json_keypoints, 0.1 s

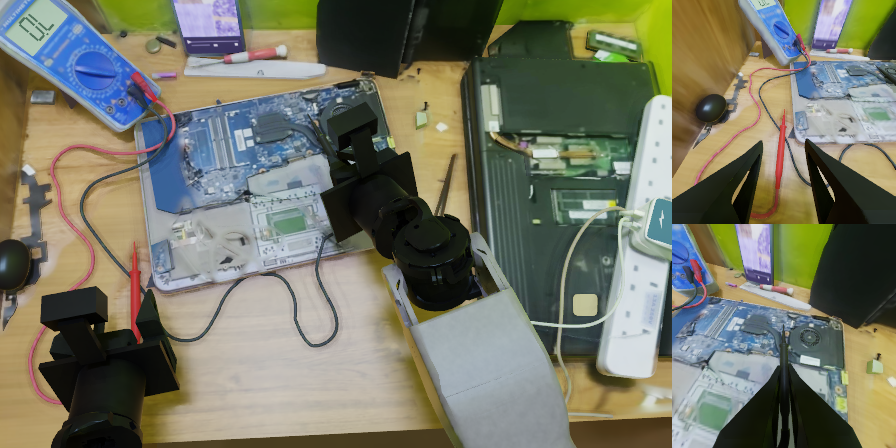R 576 -22 36, 74 35 -57, 43 -90 0, 10. L 413 204 59, 82 11 -56, 14 -99 1, 49. Camera 313 14 627, 30 -5 -95, -5 -100 3
{"right": {"points": [487.1, -64.5, 104.7, 569.6, -8.8, 36.1, 582.3, -35.4, 36.1]}, "left": {"points": [314.8, 190.5, 127.2, 417.9, 169.6, 59.9, 407.9, 238.3, 59.0]}}

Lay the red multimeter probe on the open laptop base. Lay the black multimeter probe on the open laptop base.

{"right": {"points": [487.1, -64.5, 104.3, 571.7, -13.0, 35.8, 580.3, -31.1, 35.8]}, "left": {"points": [313.2, 190.5, 122.1, 415.4, 177.6, 54.7, 407.1, 231.5, 54.0]}}
